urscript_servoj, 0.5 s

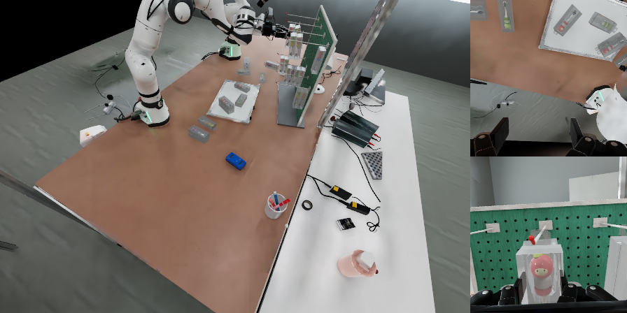R joints 59 31 -3 -84 -115 141 126, 565 145 441, 94 35 -6, 35 -94 -1, 45. L joints -37 -20 13 -113 -30 79 -54, 299 255 510, -44 -43 -79, 50 -85 17, 76. Camera 851 -1152 876, -24 55 -80, 88 47 6
servoj([1.0261, 0.5356, -0.0535, -1.4656, -2.0070, 2.4581, 2.2058]) # right
rq_move(125) # right
servoj([-0.6526, -0.3490, 0.2344, -1.9717, -0.5249, 1.3874, -0.9444]) # left
rq_move(38) # left

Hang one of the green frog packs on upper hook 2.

servoj([1.0358, 0.5497, -0.0541, -1.4511, -2.0168, 2.4239, 2.2199]) # right
rq_move(50) # right
rq_move(37) # left
